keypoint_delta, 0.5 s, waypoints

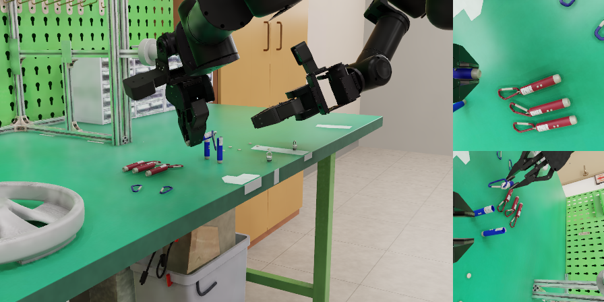R 76 209 1269, -92 36 -18, -13 16 98, 26. L -71 224 1139, 3 94 34, -58 -26 78, 13. Camera 297, 0 22 98, 100 0 0

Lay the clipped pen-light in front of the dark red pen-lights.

R476472485521567605569562599 L482515525492522417503505439
